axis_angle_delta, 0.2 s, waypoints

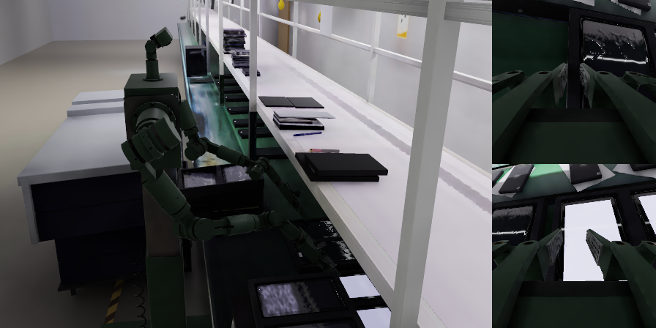R 636 -236 83, 69 9 -72, -1 -99 -13, 41. L 660 282 47, 59 -10 -80, 1 -99 13, 21. Camera 78 -1768 1087, 13 93 -34, 99 -14 0

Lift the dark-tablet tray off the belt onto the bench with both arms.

right position: 0.4 4.7 0.0; rotation: 0.97 0.23 0.00 2.0; gripper: 4.3
left position: 0.0 0.0 0.0; gripper: 0.0
